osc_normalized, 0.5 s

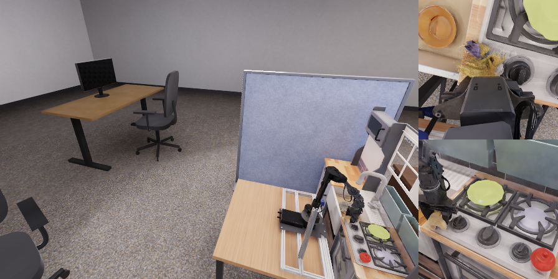R 224 111 27, 1 1 -100, 27 -96 0, 36. Camera -249 -997 997, -31 84 -46, 94 34 0

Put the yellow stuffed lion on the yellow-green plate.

[0.053, -0.035, 0.280, -0.003, 0.005, 0.000, 1.00]
